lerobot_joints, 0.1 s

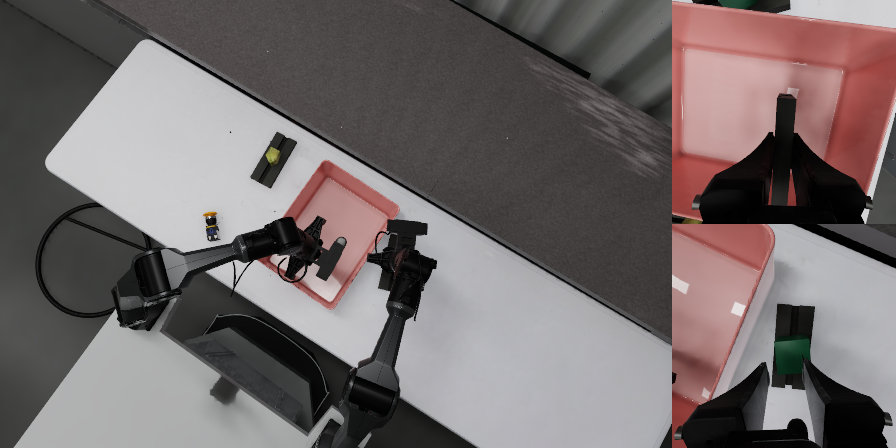R joints 13 120 -106 4 69 -13, 452 -172 120, 17 12 -98, 48 -88 -2, 32. L joints -39 117 -98 -7 63 46, 350 3 119, 12 -21 -97, -99 -9 -10, 15. Camera 251 -132 1303, 15 11 -98, 56 -83 0
{"right_j1.pos": 13.4, "right_j2.pos": 120.2, "right_j3.pos": -106.0, "right_j4.pos": 3.9, "right_j5.pos": 69.3, "right_j6.pos": -13.1, "right_grip.pos": 32, "left_j1.pos": -38.7, "left_j2.pos": 117.2, "left_j3.pos": -98.1, "left_j4.pos": -7.5, "left_j5.pos": 63.5, "left_j6.pos": 46.1, "left_grip.pos": 15}

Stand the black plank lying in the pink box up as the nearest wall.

{"right_j1.pos": 13.0, "right_j2.pos": 120.9, "right_j3.pos": -105.9, "right_j4.pos": 1.6, "right_j5.pos": 69.6, "right_j6.pos": -12.7, "right_grip.pos": 31, "left_j1.pos": -39.2, "left_j2.pos": 117.6, "left_j3.pos": -98.7, "left_j4.pos": -9.4, "left_j5.pos": 68.4, "left_j6.pos": 50.3, "left_grip.pos": 0}
